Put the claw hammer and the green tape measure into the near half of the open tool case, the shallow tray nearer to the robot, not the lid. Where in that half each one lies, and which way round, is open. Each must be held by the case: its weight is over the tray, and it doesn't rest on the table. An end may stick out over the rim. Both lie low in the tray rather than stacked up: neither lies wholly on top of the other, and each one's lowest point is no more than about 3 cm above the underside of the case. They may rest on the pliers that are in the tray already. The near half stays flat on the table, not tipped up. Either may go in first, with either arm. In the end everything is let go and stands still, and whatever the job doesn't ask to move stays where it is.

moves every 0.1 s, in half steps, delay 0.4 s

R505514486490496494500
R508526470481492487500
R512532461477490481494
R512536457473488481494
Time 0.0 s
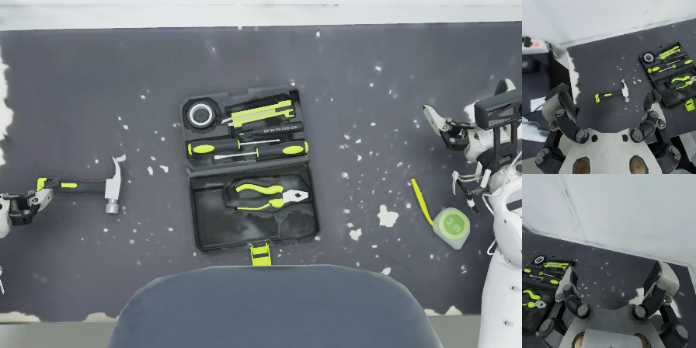C579 R576710327469523592595500532121e576706192 L406708293518557580598501478120e419696172

R512538455471486481493
R514536457473486479500
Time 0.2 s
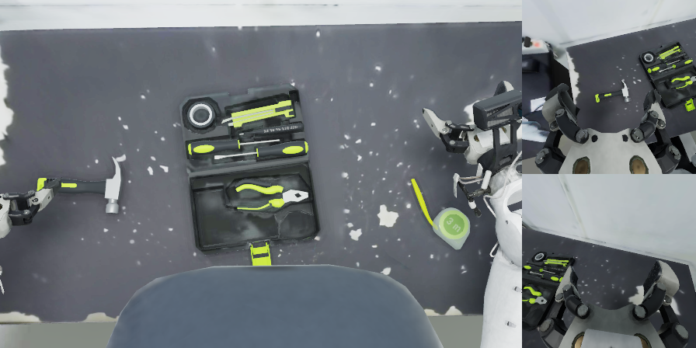C579 R576712325468528590594499534121e578705192 L406708293518557580598501478120e419696172

R514536457473488479495
R512538455473488481500
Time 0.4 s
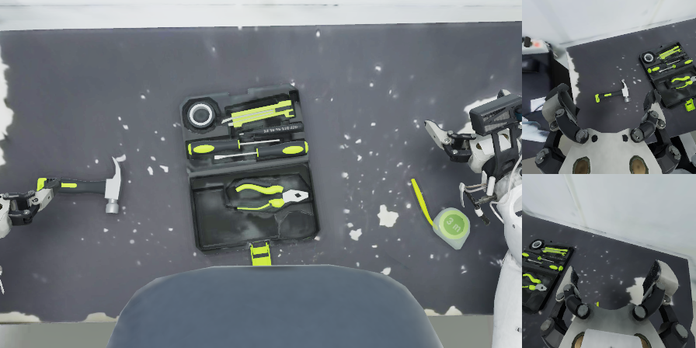C579 R578716321467539586593496538117e582704190 L406708293518557580598501478120e419696172

R512536455473486481495
R512538455473486479500
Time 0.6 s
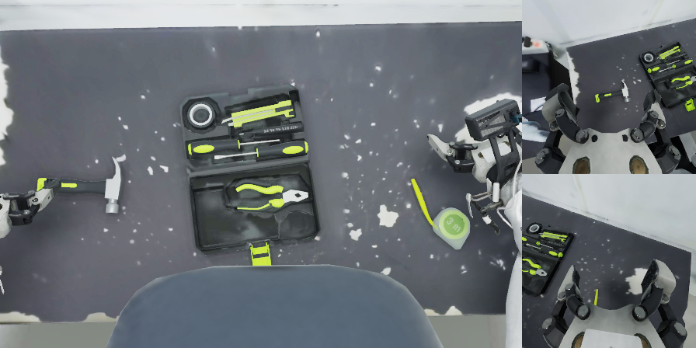C579 R579720316466550580590494543113e586702189 L406708293518557580598501478120e419696172

R510538456473486479495
R508538454471486481500
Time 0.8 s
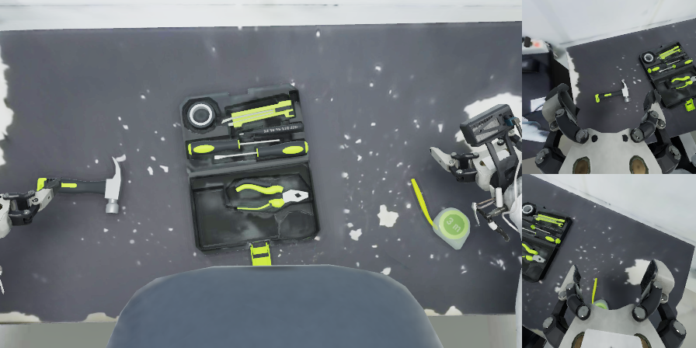C579 R581725310467562571587492548110e591699189 L406708293518557580598501478120e419696172

R510538454471488481495
R512538455473488481500
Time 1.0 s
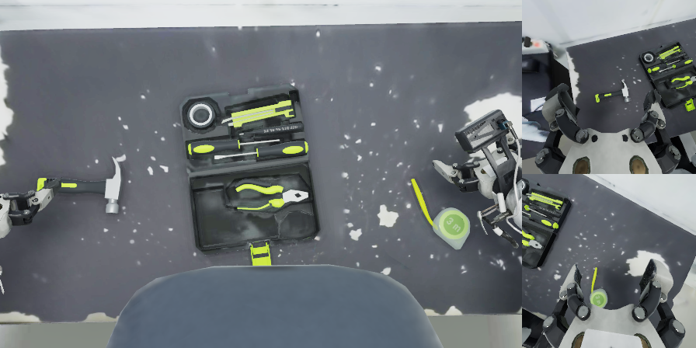C579 R582728307468569565585491552108e594697189 L406708293518557580598501478120e419696172

R510540454473486481495
R512540455471486481500e557452519
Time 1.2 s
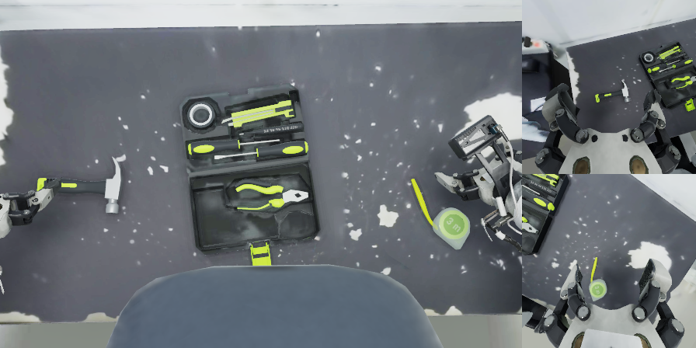C579 R583732302471578556582490557105e598695190 L406708293518557580598501478120e419696172

R512538455471488481494e565442527
R517540451471486479500
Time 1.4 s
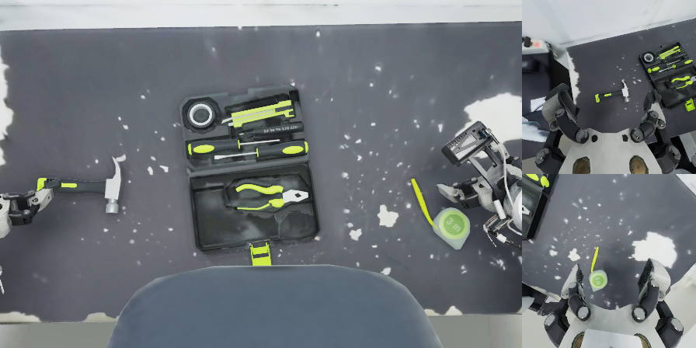C579 R584736297474585547579490561102e601693191 L406708293518557580598501478120e419696172

R512540455473486481495
R510530466477490485500e538456536
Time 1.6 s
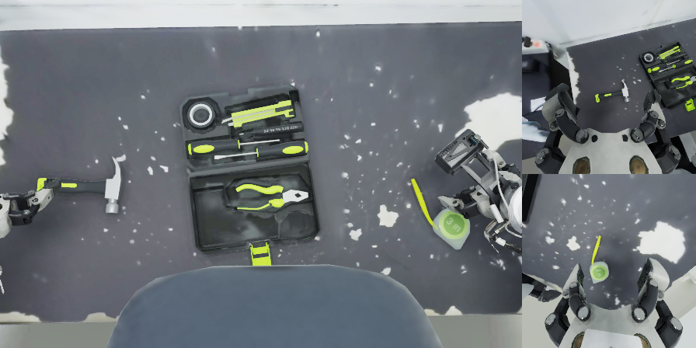C579 R585740293478590537575492565099e605690192 L406708293518557580598501478120e419696172

R507522474483492487500e542448536
R511512485490494492500
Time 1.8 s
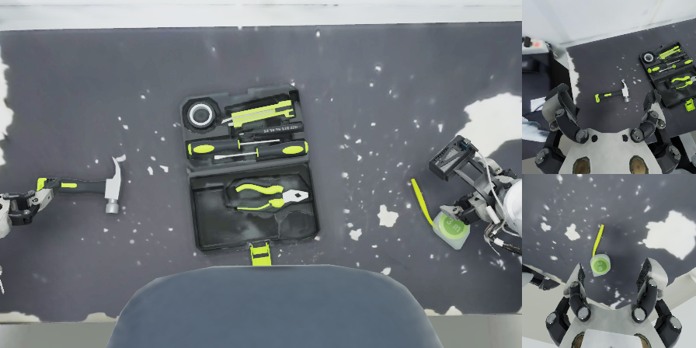C579 R587744288484595526572493569096e611684195 L406708293518557580598501478120e419696172

R505512486492496494500
R505512486490496494500e521468525
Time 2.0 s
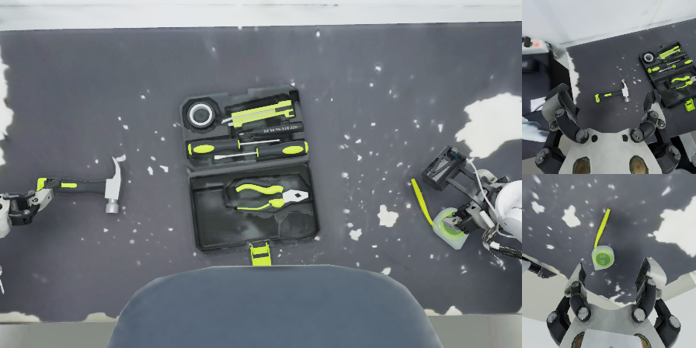C579 R588747284488598517568496573093e614681198 L406708293518557580598501478120e419696172

R505512486490496494500e527458529
R511508489492496492500
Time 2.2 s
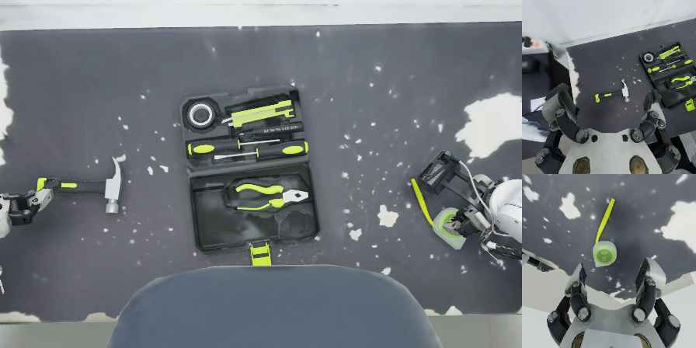C579 R589749281492599511566497575092e617677201 L406708293518557580598501478120e419696172

R505510488492496494500
R505510488492496496500e511478521
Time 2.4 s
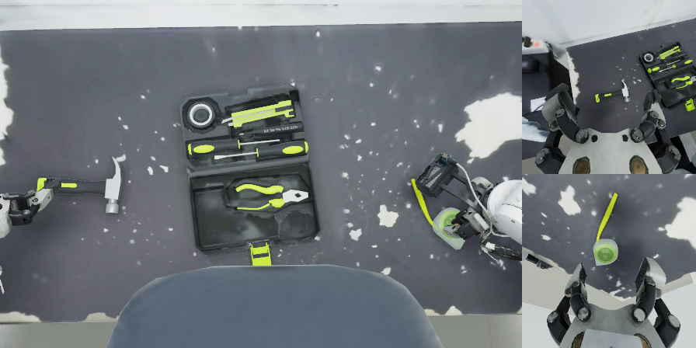C579 R589750280494599508565498576092e619675202 L406708293518557580598501478120e419696172

R503510490494496496500e513472523
R508504494496498496500
